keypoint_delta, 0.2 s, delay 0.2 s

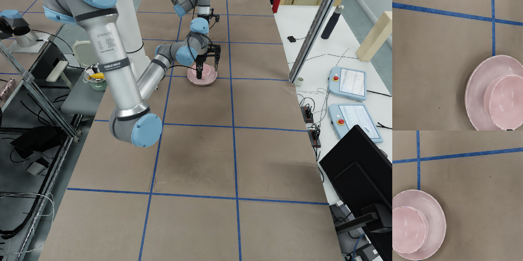R 17 798 930, 1 97 22, -6 22 -97, 87. L 40 858 1267, -2 92 -38, -6 -38 -92, 87. Camera 1004, 0 83 56, 100 0 0

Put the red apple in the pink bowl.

R500490490500498504500500496 L500493505500499496500502504
